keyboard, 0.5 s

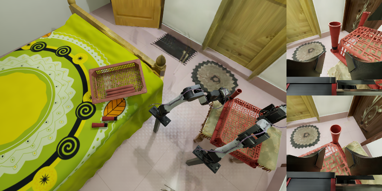R 1024 1051 421, 81 33 49, 52 0 -85, 71. L 749 1103 604, 97 -1 23, 23 0 -97, 72. Camera 1220, 0 87 49, 100 0 0

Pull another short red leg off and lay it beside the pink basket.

L> f1 w1 x1
